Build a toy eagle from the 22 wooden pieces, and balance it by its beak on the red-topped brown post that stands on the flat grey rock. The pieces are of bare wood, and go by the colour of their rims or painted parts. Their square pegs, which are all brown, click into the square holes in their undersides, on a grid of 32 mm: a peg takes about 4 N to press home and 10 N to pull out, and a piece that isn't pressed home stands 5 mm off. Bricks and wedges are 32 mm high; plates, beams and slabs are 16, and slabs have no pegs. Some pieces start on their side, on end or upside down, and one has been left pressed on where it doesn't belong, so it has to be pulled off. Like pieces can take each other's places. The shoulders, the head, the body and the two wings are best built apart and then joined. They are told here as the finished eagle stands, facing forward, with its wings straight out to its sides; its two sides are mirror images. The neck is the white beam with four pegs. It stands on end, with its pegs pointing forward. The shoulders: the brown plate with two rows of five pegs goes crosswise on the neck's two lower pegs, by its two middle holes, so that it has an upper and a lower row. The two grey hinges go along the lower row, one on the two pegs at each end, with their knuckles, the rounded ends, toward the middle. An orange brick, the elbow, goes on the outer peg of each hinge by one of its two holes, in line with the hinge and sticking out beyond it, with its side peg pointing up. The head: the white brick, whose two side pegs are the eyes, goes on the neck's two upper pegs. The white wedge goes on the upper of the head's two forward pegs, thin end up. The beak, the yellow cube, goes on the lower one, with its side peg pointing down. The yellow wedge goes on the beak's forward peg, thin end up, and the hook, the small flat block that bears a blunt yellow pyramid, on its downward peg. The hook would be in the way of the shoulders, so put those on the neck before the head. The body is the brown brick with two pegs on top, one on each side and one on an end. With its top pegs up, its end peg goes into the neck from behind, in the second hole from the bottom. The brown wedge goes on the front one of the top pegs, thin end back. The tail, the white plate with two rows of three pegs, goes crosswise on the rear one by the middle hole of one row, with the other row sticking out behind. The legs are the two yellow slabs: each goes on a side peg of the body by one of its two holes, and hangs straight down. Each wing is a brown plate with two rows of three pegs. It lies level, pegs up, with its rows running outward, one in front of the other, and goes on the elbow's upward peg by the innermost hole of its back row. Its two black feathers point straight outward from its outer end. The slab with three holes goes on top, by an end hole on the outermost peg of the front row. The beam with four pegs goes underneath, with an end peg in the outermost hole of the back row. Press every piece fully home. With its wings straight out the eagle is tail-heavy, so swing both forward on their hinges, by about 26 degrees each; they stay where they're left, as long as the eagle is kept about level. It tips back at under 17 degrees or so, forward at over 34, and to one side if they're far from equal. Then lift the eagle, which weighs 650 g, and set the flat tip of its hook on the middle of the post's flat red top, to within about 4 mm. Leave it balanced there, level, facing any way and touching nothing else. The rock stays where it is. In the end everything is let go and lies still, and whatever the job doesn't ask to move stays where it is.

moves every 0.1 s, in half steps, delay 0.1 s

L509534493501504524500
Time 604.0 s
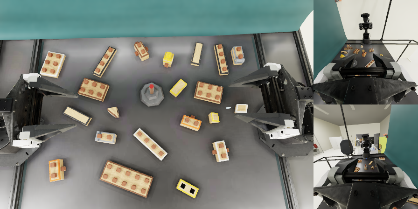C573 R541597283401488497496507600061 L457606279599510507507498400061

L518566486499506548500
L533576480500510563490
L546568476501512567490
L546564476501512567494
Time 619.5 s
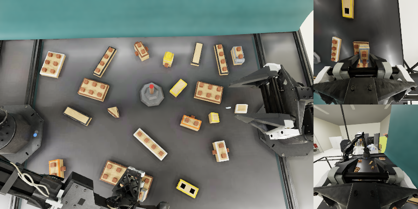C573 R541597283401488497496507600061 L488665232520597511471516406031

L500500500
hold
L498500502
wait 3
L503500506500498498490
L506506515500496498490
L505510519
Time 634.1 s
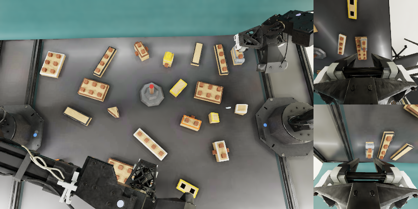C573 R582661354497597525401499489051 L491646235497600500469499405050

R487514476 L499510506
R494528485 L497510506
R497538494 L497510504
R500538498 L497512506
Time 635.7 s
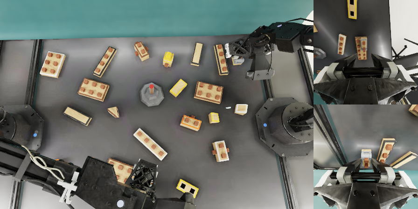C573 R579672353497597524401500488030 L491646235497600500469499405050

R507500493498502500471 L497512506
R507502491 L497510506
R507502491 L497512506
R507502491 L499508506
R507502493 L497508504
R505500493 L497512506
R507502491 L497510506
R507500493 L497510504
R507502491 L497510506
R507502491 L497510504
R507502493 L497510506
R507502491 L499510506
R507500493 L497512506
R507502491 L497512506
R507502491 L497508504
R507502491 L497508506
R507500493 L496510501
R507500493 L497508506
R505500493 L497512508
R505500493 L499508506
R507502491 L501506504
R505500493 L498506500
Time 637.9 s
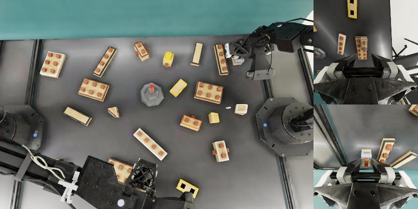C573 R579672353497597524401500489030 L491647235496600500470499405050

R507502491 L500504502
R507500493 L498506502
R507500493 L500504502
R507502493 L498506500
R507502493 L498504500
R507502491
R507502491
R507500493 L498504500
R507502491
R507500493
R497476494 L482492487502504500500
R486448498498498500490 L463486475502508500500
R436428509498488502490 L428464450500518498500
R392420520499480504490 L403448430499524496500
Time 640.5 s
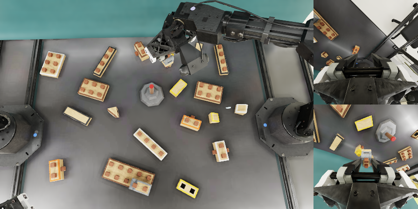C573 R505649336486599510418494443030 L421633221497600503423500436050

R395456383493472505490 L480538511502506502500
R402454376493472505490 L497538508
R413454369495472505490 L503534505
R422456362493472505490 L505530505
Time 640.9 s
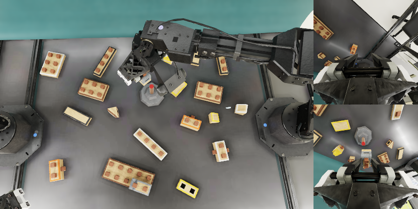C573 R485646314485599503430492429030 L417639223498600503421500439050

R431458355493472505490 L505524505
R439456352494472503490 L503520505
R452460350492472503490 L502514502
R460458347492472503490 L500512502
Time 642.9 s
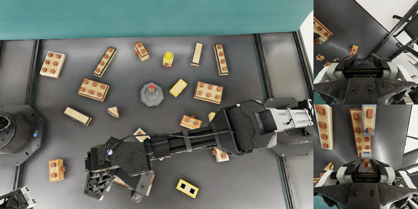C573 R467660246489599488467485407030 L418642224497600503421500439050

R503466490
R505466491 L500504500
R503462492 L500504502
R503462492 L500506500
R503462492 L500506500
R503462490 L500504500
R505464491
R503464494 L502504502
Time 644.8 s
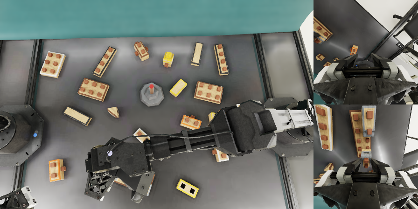C573 R467661246490599488466485407030 L418642224497600503421500439050

R501462494
R501466496
R501462494
R501462494
R501462494
R497466492497500506490
R496472485495500507490
R496470485497500510490
R497474490497500508490
R502474488497498506490
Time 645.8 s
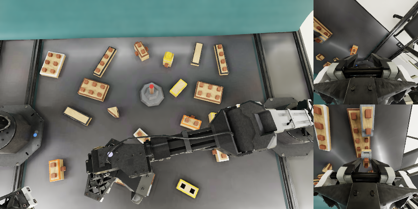C573 R467662245488598487467484407030 L418642224497600504421500439050

R501470494497500506490
R501468494497500506490
R499468492497500506490
R501468494497500506490
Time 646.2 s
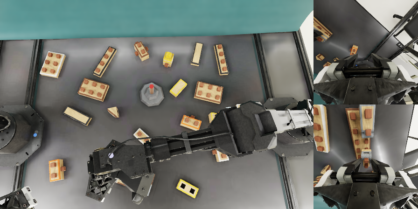C573 R467664245488598487467484407030 L418642224497600504421500439050

R501466494497500506490
R501466494497500506490
R501464494497498506490
R500500500500500500490
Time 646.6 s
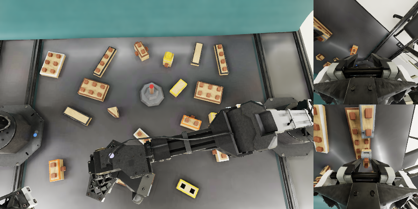C573 R467665245488598487467484407030 L418642224497600504421500439050

R500500500
R500496500
R500492502
R504494503
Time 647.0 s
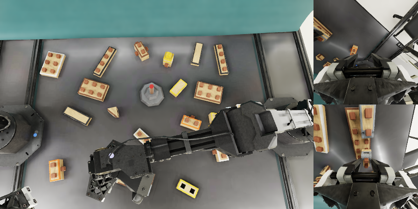C573 R467665245488598487467484407030 L418642224497600504421500439050

R502490502
R504488503
R503486505
R506486503
R506484503
R506482501
R504478503
R506480503
R504476503
R508476489500498502490
R509472475497496506490
R508472469497496506490
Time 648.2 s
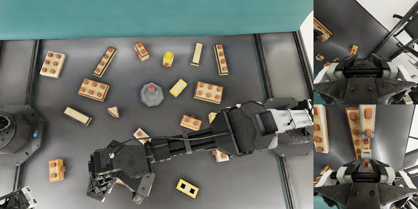C573 R467665245487598487467484407030 L418642224497600504421500439050

R507470467497496506490
R509472463497494504490
R511472465495494503490
R514474470
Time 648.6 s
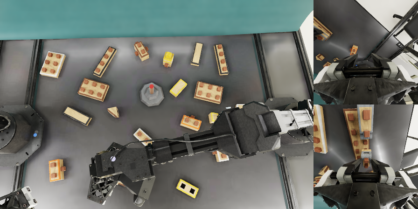C573 R467665242486598487468483407030 L418642224497600504421500439050

R513478482
R512476485498498502490
R515476482
R514476484
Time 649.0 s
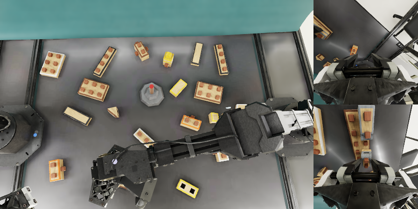C573 R468665241486598486468483407030 L418642224497600504421500439050

R512474485500498502490
R512478485505498505490
R512476485509498507490
R512480484513498508490
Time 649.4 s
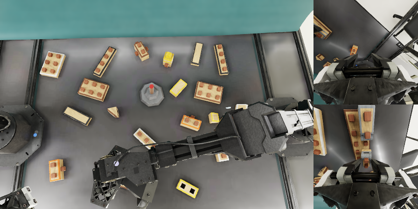C573 R468665241485598489469484406030 L418642224497600504421500439050

R510476485515498510490
R510478485515498510490
R510478485515498510490
R508476485515498510490
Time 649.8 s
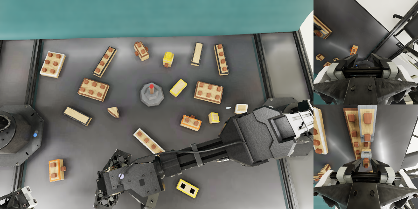C573 R469666240480598498470492405030 L418642224497600504421500439050

R508478487513498510490
R505476495509500507490
R502474498507500507490
R501476504505500505490
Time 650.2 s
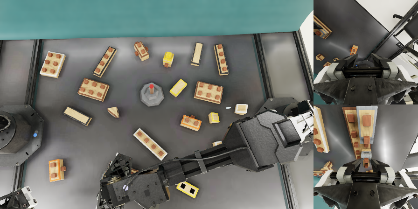C573 R469666240477597506470499405030 L418642224497600504421500439050

R499476510
R499476510
R499476508
R501476506
R499476506
R500500500500500500490
R500500500
hold
R500496502
R499496506
R500496502
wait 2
R500494502
R500496502
R500494500
R502496502
R499496504
hold
R500494502
R501496504
R499494504
R502498502
R501494504
R501498504
R501500504
R504504503
R506512501501500496490
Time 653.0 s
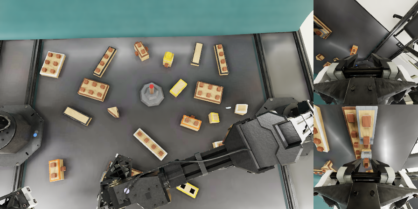C573 R469667240475597508471500404030 L418642224497600504421500439050

R508516501
R510520499501500494490
R510520497501500494490
R515526496501500490490
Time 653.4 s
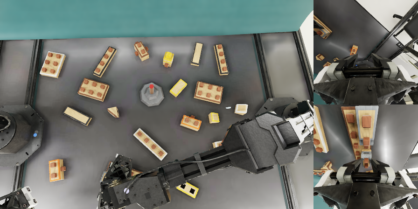C573 R469668240476597508471500404030 L418642224497600504421500439050

R517530494501500490490
R517534496501500490490
R520542501502500488490
R520542499506500489490
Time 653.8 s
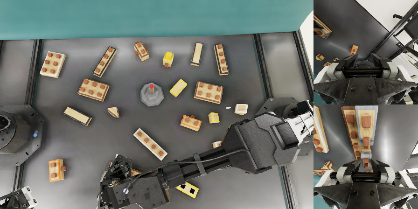C573 R469668240476597508471501404030 L418642224497600504421500439050

R519540496510498489490
R522546499505500491490
R526550500501500494490
R526554502495500489490
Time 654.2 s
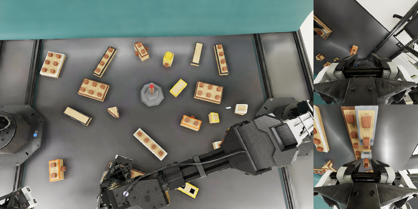C573 R469668240476596510470502405030 L418642224497600504421500439050

R528562502492498483490
R528566502495500475490
R500500500500500500490
R500500500500500500490
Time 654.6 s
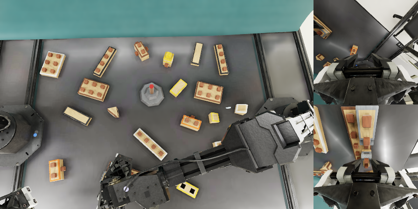C573 R469668240476597507471499404030 L418642224497600504421500439050

R504510501
R506510499
R506512503
R506510501501500496521
R506508501501500496521
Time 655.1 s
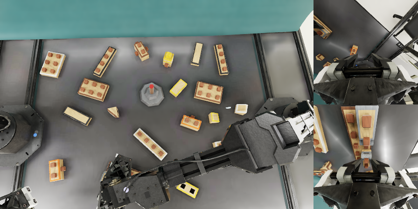C573 R469668240476597507471500404032 L418642224497600504421500439050

R506510503501500496517
R502488502
R502490502
R502486502
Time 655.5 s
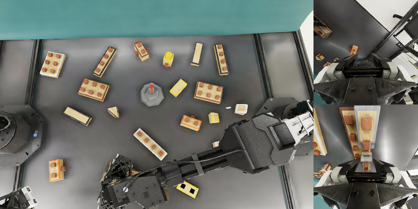C573 R469671240478597507471501404050 L418642224497600504421500439050

R504490501
R510450501 L507508519498516498500
R514412498 L513516540496530497500
R518352500 L519528569496548497500
R512298504497500506500 L518536589496560497500
R507298511495498509500 L514552575498546498500
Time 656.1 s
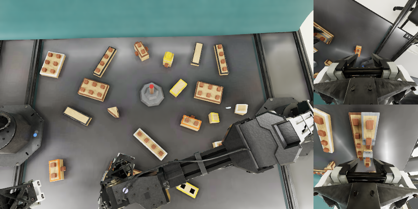C573 R472662241482598509470503405050 L420645231498600502408499460050

R507326519495498509500 L511560554498526498500
R496392514497500508500 L506558531500512500500
R485442510497502508500 L505552521
R482486500497500506500 L502546516
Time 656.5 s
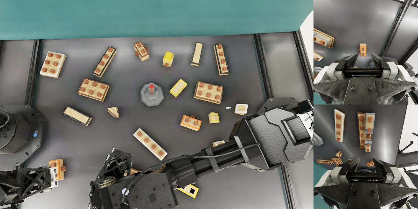C573 R472641241479598507471501404050 L423653239500600500403500476050

R484516496 L502540514
R489512494 L500530512
R493504495 L499524510
R495492495 L497516508
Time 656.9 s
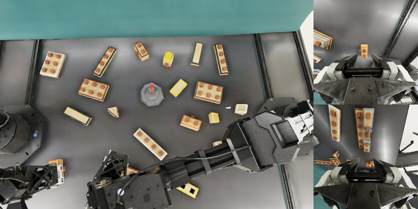C573 R470645241479598507472501404050 L424658241500600500403500477050

R501494496 L495512505
R502488498 L493510505
R503484496 L493510507
R504484499 L493510505
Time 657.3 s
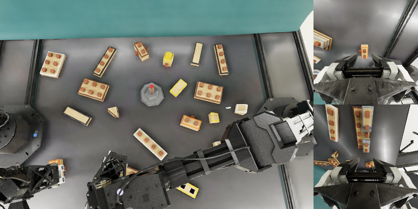C573 R469647240479597507472500404050 L424659241500600500403500477050

R505482497 L493510505
R502482498 L495508505
R504482499 L493510507
R504480499 L493510505
R504482501 L493508505
R504482499 L493510505
R502482498 L493508505
R504482501 L495508505
R502480498 L494508503
R502480502 L495508507
R502480498 L493508505
R502480498 L493510507
R502480498 L493508505
R502480500 L495508505
R502480498 L493508505
R503478496 L493508505
R502478500 L493508505
R502480498 L493508505
R502480498 L495508505
R502478498 L495508505
R502480498 L493508505
R502478498 L493508505
R502478498 L495524507
R502478498 L497540506501502504500
R503478496 L495548503
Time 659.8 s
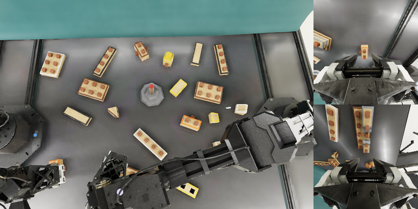C573 R469648240479598507472501404050 L424660241500600500403500477050

R502480500 L495546505
R502478500 L495546503501502504500
R502478498 L493552507
R502478498 L493546505
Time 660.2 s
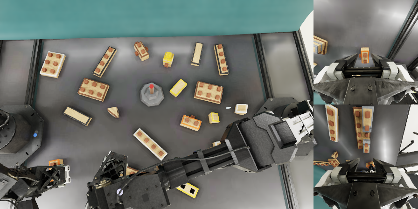C573 R469648240479598507472501404050 L425667241499600500402500478050

R502478498 L493538507
R503478496 L491530507
R502480498 L491522507
R502478500 L491516507
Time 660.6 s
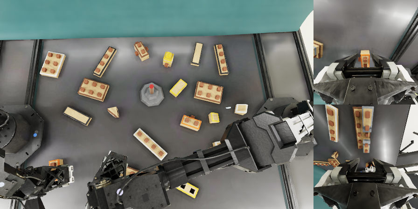C573 R469648240479598507472501404050 L425672241499600500402499479050

R502478500 L491512507
R502480498 L489510509504500503460
R502478498 L489510507502500502460
R503478496 L491508507502500502464
